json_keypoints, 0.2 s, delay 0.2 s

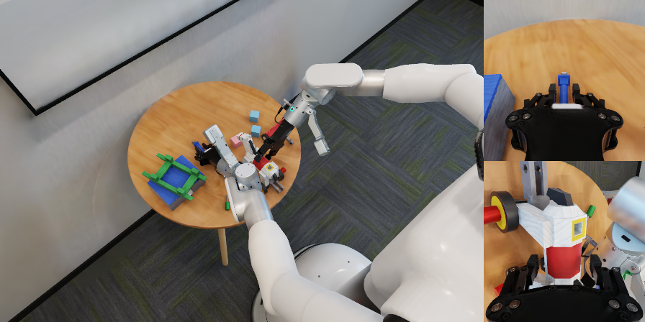R 475 -20 93, 0 71 -70, -1 70 71, 57. L 659 88 22, 91 2 -42, 2 -100 0, 22. Camera 134 358 932, 38 -33 -86, -64 -77 0
{"right": {"points": [475.1, -104.9, 176.9, 475.4, -46.6, 65.2, 474.4, 7.5, 119.9]}, "left": {"points": [549.6, 86.0, 71.8, 658.9, 66.9, 21.5, 658.2, 108.9, 21.6]}}

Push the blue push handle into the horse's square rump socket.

{"right": {"points": [472.3, -93.6, 163.8, 471.8, -22.2, 65.6, 471.4, 4.4, 92.2]}, "left": {"points": [565.3, 86.1, 67.4, 674.5, 79.0, 17.1, 674.0, 98.9, 17.2]}}
